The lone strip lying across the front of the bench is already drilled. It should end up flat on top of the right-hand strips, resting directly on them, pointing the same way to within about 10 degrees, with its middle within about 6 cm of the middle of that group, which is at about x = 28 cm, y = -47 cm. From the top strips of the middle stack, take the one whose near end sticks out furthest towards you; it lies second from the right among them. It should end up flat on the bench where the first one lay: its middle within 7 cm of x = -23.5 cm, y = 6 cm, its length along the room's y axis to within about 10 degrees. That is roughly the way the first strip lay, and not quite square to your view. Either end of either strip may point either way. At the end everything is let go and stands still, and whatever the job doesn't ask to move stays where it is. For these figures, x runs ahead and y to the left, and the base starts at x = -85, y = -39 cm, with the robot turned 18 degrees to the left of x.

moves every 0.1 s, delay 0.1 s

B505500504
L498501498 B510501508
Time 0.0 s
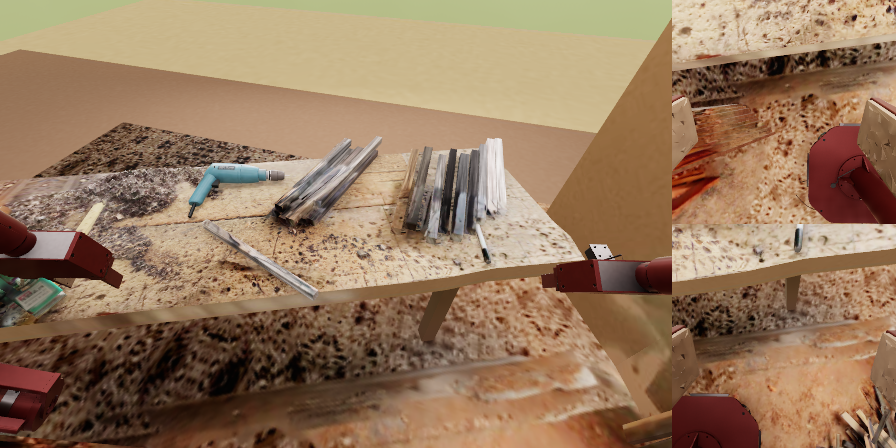C545 R603620330500585553600501497074e621624272 L396619331500596528600500498074e375612286 E500545

L498501498 B514502511
B517502512
B518503514
B519503514
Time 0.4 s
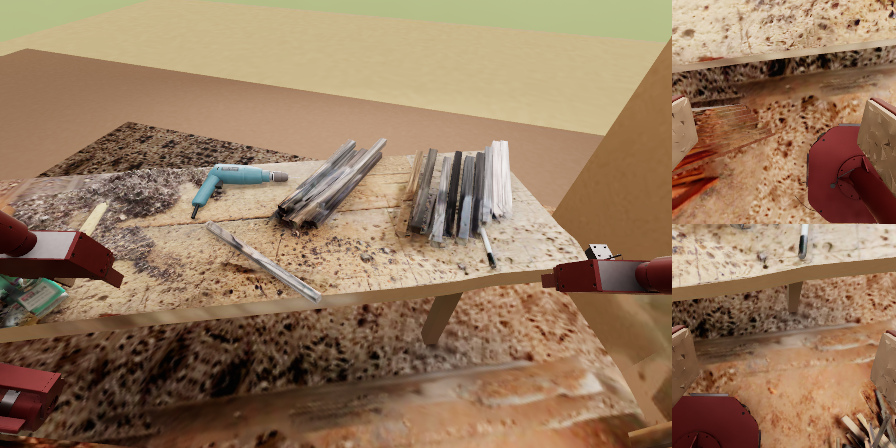C545 R602616334499585553600501499074e621620275 L394615331500596528600500499074e375608286 E500545

B519503514
B519503514
B519503514
B518503514
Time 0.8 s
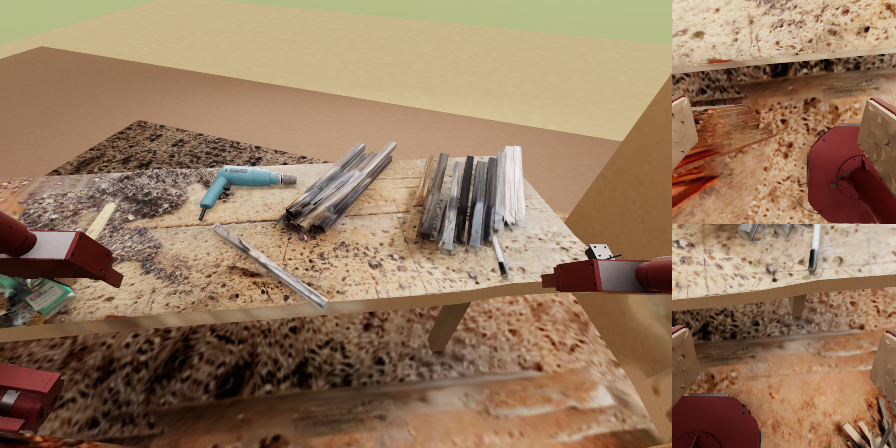C545 R606618333499585553600502499074e626622274 L399617330500596528600500500074e380610284 E500545

B518504514
B518504514
B518504514
B519503514
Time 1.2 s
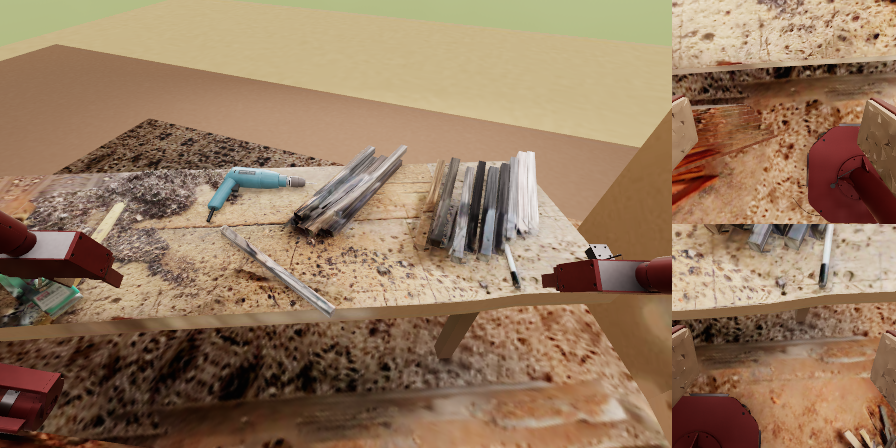C545 R602618333499585553600502500074e623621274 L395617328499596528600500501074e377610282 E500545

B519503514
B519503514
B519503514
B518503514
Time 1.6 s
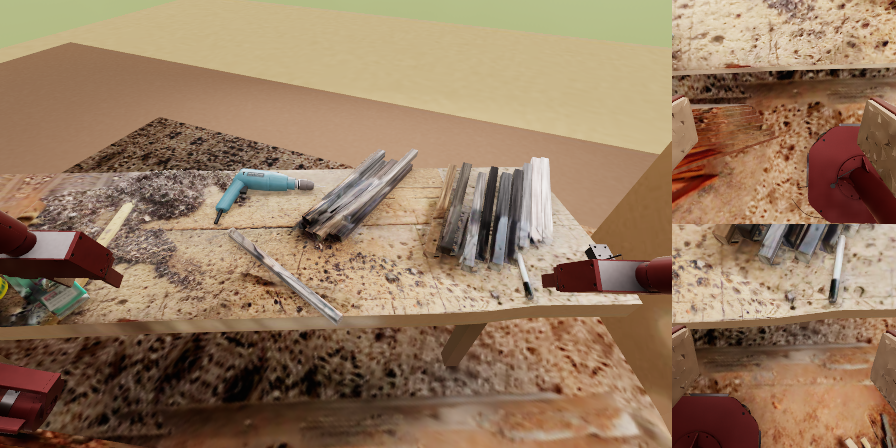C545 R603619333500585553600502498074e623623274 L396618331500596528600500499074e376611285 E500545

B518503515
B518503514
B518503514
B519503514
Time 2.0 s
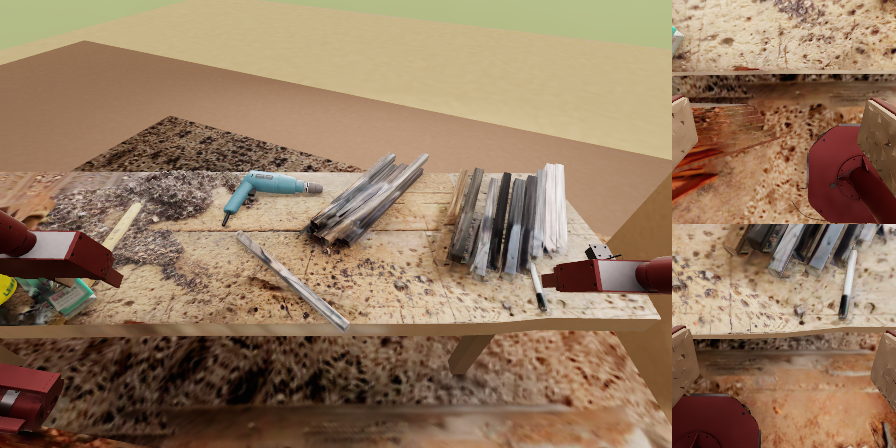C545 R600621331499585553600502499074e620624272 L393620328500596528600500500074e374613282 E500545

B519503514
B519503515
B519504514
B518504514
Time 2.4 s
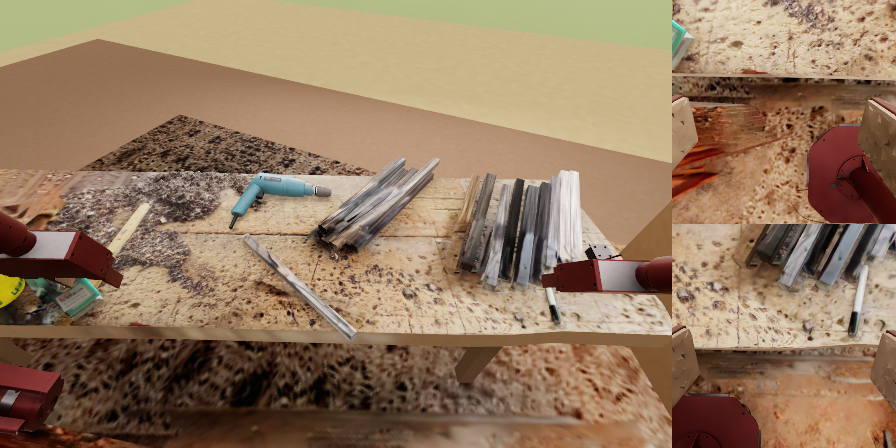C545 R602619336499585553600502500074e622622277 L395617332499596528600500500074e376611286 E500545

B518504514
B518503514
B519503514
B519503514
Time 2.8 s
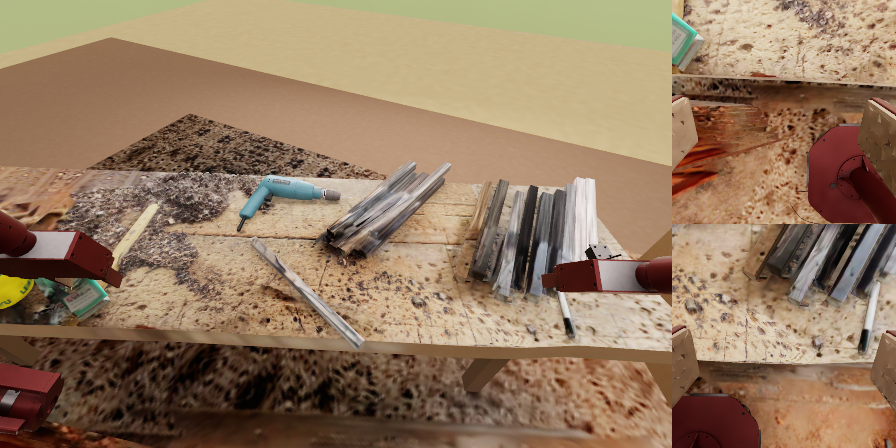C546 R606620328500585553600502498074e625623269 L398618326500596528600500499074e379612281 E500545

B519503514
B519503514
B518503515
B518503514
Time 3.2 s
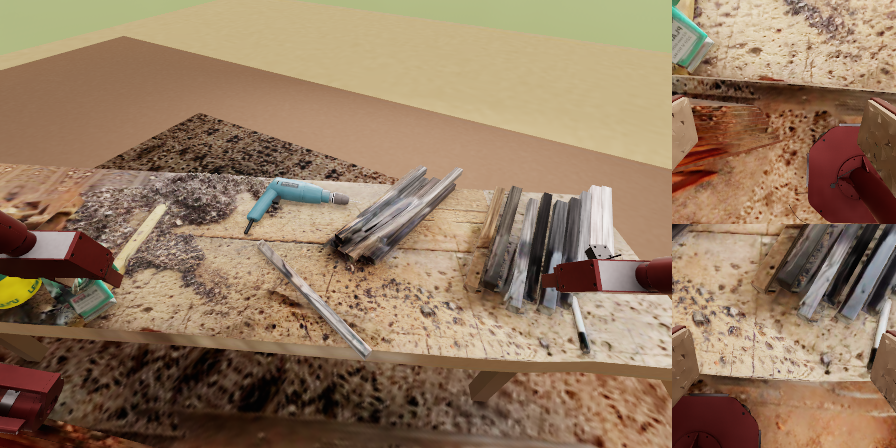C545 R604618334499585553600502499074e624622275 L397617331500596528600500500074e378610285 E500545

B518503514
B519503514
B519503514
B519503515
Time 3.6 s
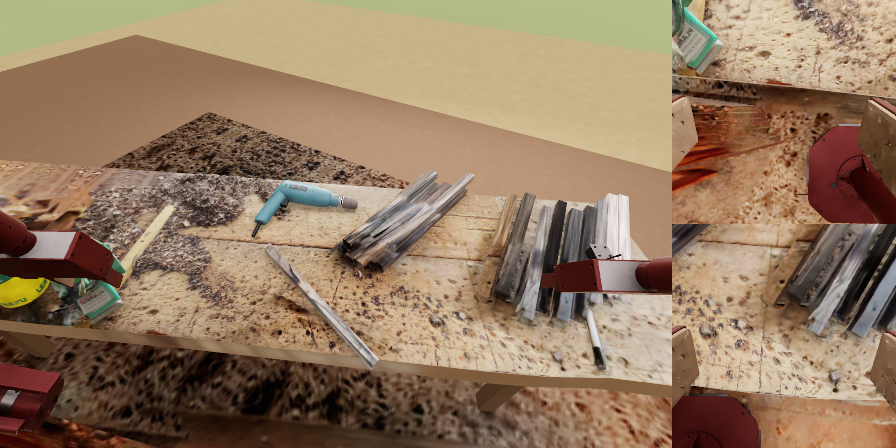C545 R603619334499585553600502499074e622623275 L395618331500596528600500500074e376611285 E500545

B519503514
B518503514
B518503514
B518503514
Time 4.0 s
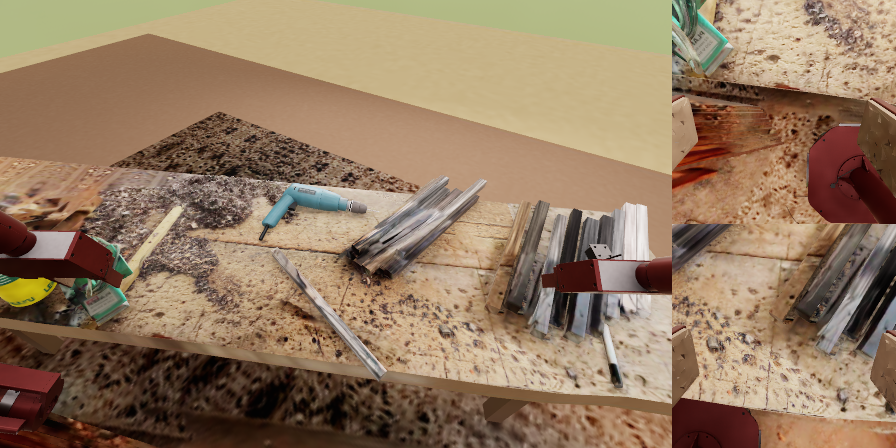C545 R602619335499585553600502499074e622623277 L394618332500596528600500500074e375611286 E500545

B519503515
B519503514
B519503514
B519503514
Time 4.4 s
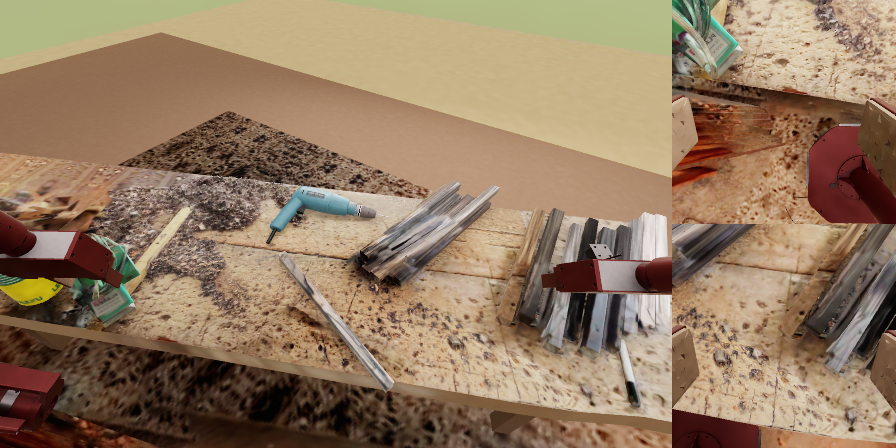C545 R605614338500585553600502498074e624617279 L397612336500596528600500499074e378606290 E500545

B519503514
B519504514
B518504514
B518503514
